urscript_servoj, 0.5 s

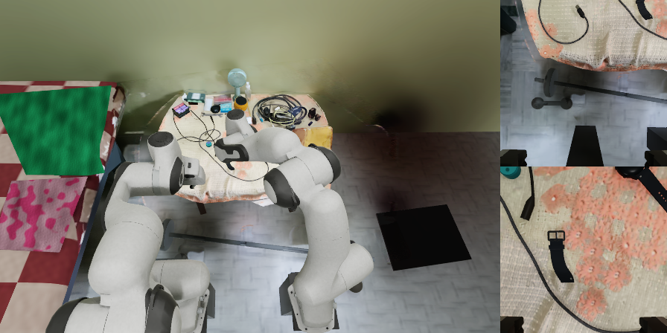R joints 26 33 1 -105 0 137 59, 580 38 131, -1 0 -100, 21 -98 0, 78. L joints 0 -38 -1 -159 0 120 44, 327 249 311, -2 1 -100, 1 -100 -1, 78. Camera -140 23 1216, 52 -4 -86, -4 -100 2
servoj([0.4511, 0.5766, 0.0114, -1.8270, -0.0038, 2.3977, 1.0357]) # right
rq_move(0) # right
servoj([0.0071, -0.6548, -0.0186, -2.7728, 0.0006, 2.0971, 0.7685]) # left
rq_move(0) # left

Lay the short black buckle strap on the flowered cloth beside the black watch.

servoj([0.5075, 0.7709, 0.0031, -1.6539, -0.0092, 2.4226, 1.0801]) # right
